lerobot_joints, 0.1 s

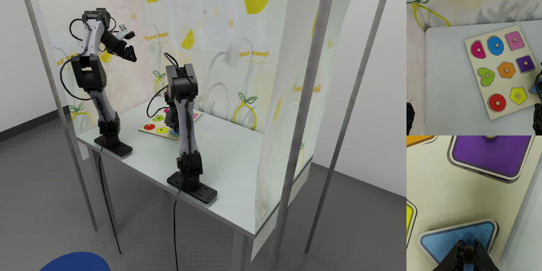R joints 50 107 63 -25 2 20, 264 74 30, 27 25 -93, 50 -86 -9, 10. L joints 39 67 97 -88 28 37, 217 307 356, 65 -7 -75, -11 -99 0, 93. Camera -633 -763 787, 67 51 -54, 60 -80 0
{"right_j1.pos": 50.1, "right_j2.pos": 106.6, "right_j3.pos": 63.3, "right_j4.pos": -25.1, "right_j5.pos": 2.1, "right_j6.pos": 19.8, "right_grip.pos": 11, "left_j1.pos": 39.4, "left_j2.pos": 67.4, "left_j3.pos": 97.4, "left_j4.pos": -88.4, "left_j5.pos": 28.4, "left_j6.pos": 37.2, "left_grip.pos": 99}

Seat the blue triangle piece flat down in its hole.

{"right_j1.pos": 50.1, "right_j2.pos": 106.6, "right_j3.pos": 63.1, "right_j4.pos": -25.1, "right_j5.pos": 3.0, "right_j6.pos": 19.7, "right_grip.pos": 0, "left_j1.pos": 39.4, "left_j2.pos": 67.4, "left_j3.pos": 97.4, "left_j4.pos": -88.4, "left_j5.pos": 28.4, "left_j6.pos": 37.2, "left_grip.pos": 100}
